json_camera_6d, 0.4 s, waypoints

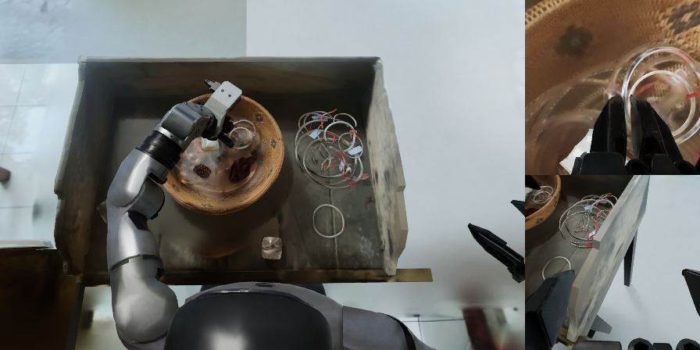R 350 63 439, -38 -53 76, 91 -38 19, 81. L -79 -116 704, 33 -8 94, 76 62 -21, 5. Camera 665, 0 -32 -95
{"right": {"position": [0.350, 0.063, 0.439], "rotation": [-0.187, -0.763, -0.619, 0.907, -0.376, 0.189], "gripper": 0.081}, "left": {"position": [-0.079, -0.116, 0.704], "rotation": [0.564, -0.782, -0.266, 0.757, 0.618, -0.212], "gripper": 0.005}}

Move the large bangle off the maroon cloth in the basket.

{"right": {"position": [0.350, 0.063, 0.438], "rotation": [-0.187, -0.763, -0.619, 0.907, -0.376, 0.190], "gripper": 0.081}, "left": {"position": [-0.080, -0.116, 0.705], "rotation": [0.570, -0.778, -0.266, 0.756, 0.623, -0.200], "gripper": 0.020}}
